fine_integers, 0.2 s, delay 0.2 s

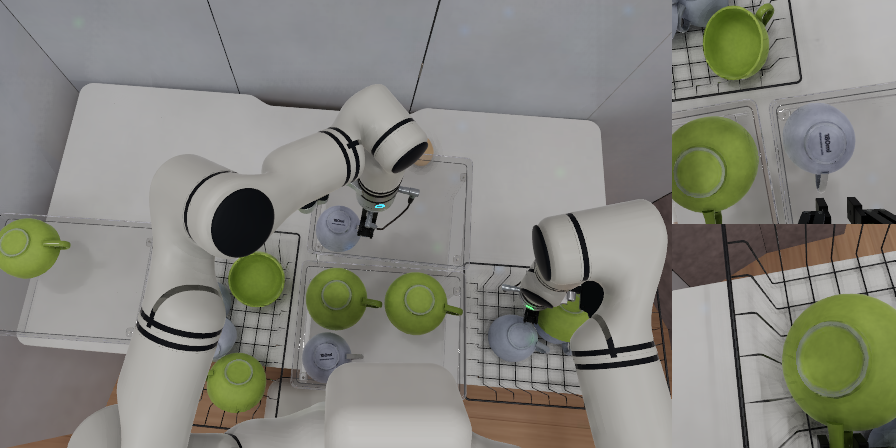R 277 -306 42, 4 -25 -97, -99 10 -6, 22. L 359 27 225, 0 0 -100, 99 -14 0, 22. Camera 104 59 1032, 29 3 -96, 9 -100 0
27719,-30632,4217,19955,-22154,3208,2224,35929,2692,22525,23734,20559,20,2191

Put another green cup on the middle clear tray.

27013,-30709,6469,19965,-22211,3265,0,35941,2681,22561,23728,20555,0,2278
